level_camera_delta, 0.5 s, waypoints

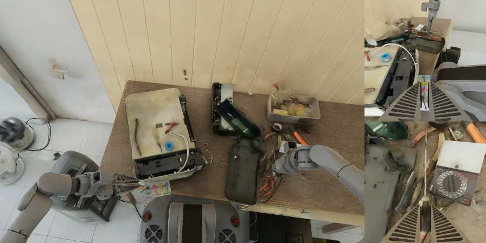R 470 1211 428, 3 98 21, 100 -1 -10, 18. L -177 1047 307, 76 62 20, 23 4 -97, 14. Camera 1277, 1 87 50, 100 -1 0

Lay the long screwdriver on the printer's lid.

R498496502500501501490 L500500500500501501501
